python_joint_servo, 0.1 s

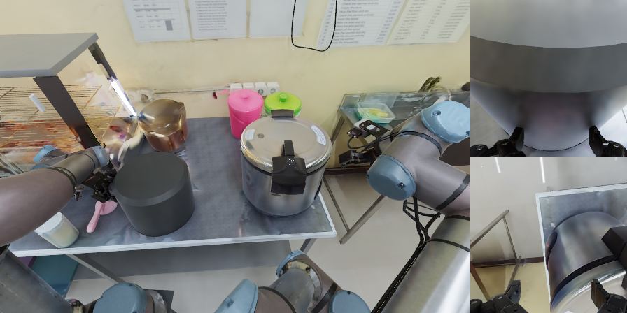R joints 44 -127 111 -94 -71 -42, 368 -373 421, 46 0 -89, 0 100 0, 87. L joints 118 -74 106 -101 -123 -63, 417 519 136, 0 -62 -79, -99 -11 9, 80. Camera -85 -9 916, 69 3 -72, 4 -100 0
right.servo_j([0.766, -2.215, 1.945, -1.638, -1.234, -0.735])
right.gripper.move(0.087)
left.servo_j([2.060, -1.292, 1.847, -1.764, -2.150, -1.096])
left.gripper.move(0.080)

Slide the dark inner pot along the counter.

left.servo_j([2.018, -1.322, 1.893, -1.807, -2.166, -1.143])
